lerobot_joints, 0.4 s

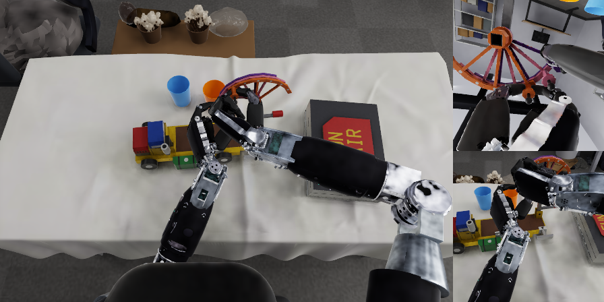R joints -81 -39 68 -89 110 -12 22, 495 -44 237, 99 11 1, -11 96 -26, 8, tips 28 26 141, 16 57 138, 2 26 75, -14 30 76, -32 34 79. L joints -40 -16 -8 -76 -30 24 40, 496 -17 184, 89 -43 14, 38 89 25, 13, tips -16 31 138, -5 67 135, 6 33 70, 22 35 69, 39 39 69. Camera 112 -23 772, 42 0 -91, -1 -100 0
{"right_j1.pos": -81.1, "right_j2.pos": -39.1, "right_j3.pos": 67.8, "right_j4.pos": -89.5, "right_j5.pos": 109.8, "right_j6.pos": -12.1, "right_j7.pos": 22.2, "right_grip.pos": 8, "right_thumb_x.pos": 27.7, "right_thumb_y.pos": 26.3, "right_thumb_z.pos": 140.8, "right_index_x.pos": 15.9, "right_index_y.pos": 57.0, "right_index_z.pos": 138.4, "right_middle_x.pos": 1.8, "right_middle_y.pos": 26.4, "right_middle_z.pos": 74.8, "right_ring_x.pos": -14.4, "right_ring_y.pos": 29.6, "right_ring_z.pos": 76.1, "right_little_x.pos": -31.7, "right_little_y.pos": 33.7, "right_little_z.pos": 78.9, "left_j1.pos": -40.0, "left_j2.pos": -15.6, "left_j3.pos": -8.1, "left_j4.pos": -76.5, "left_j5.pos": -30.1, "left_j6.pos": 24.0, "left_j7.pos": 39.7, "left_grip.pos": 12, "left_thumb_x.pos": -15.7, "left_thumb_y.pos": 30.6, "left_thumb_z.pos": 138.3, "left_index_x.pos": -4.9, "left_index_y.pos": 67.3, "left_index_z.pos": 134.7, "left_middle_x.pos": 5.7, "left_middle_y.pos": 33.1, "left_middle_z.pos": 69.6, "left_ring_x.pos": 22.1, "left_ring_y.pos": 34.6, "left_ring_z.pos": 68.6, "left_little_x.pos": 38.7, "left_little_y.pos": 38.7, "left_little_z.pos": 69.5}

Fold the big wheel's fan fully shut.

{"right_j1.pos": -82.7, "right_j2.pos": -38.1, "right_j3.pos": 70.1, "right_j4.pos": -88.8, "right_j5.pos": 110.9, "right_j6.pos": -15.5, "right_j7.pos": 22.5, "right_grip.pos": 0, "right_thumb_x.pos": 27.7, "right_thumb_y.pos": 26.0, "right_thumb_z.pos": 140.9, "right_index_x.pos": 15.9, "right_index_y.pos": 57.1, "right_index_z.pos": 138.4, "right_middle_x.pos": 1.8, "right_middle_y.pos": 26.4, "right_middle_z.pos": 74.7, "right_ring_x.pos": -14.4, "right_ring_y.pos": 29.6, "right_ring_z.pos": 76.1, "right_little_x.pos": -31.7, "right_little_y.pos": 33.7, "right_little_z.pos": 78.9, "left_j1.pos": -40.0, "left_j2.pos": -15.5, "left_j3.pos": -8.2, "left_j4.pos": -76.4, "left_j5.pos": -30.2, "left_j6.pos": 23.3, "left_j7.pos": 39.9, "left_grip.pos": 0, "left_thumb_x.pos": -15.8, "left_thumb_y.pos": 30.0, "left_thumb_z.pos": 138.6, "left_index_x.pos": -4.9, "left_index_y.pos": 66.6, "left_index_z.pos": 134.5, "left_middle_x.pos": 5.7, "left_middle_y.pos": 33.1, "left_middle_z.pos": 69.6, "left_ring_x.pos": 22.1, "left_ring_y.pos": 34.6, "left_ring_z.pos": 68.6, "left_little_x.pos": 38.7, "left_little_y.pos": 38.7, "left_little_z.pos": 69.4}
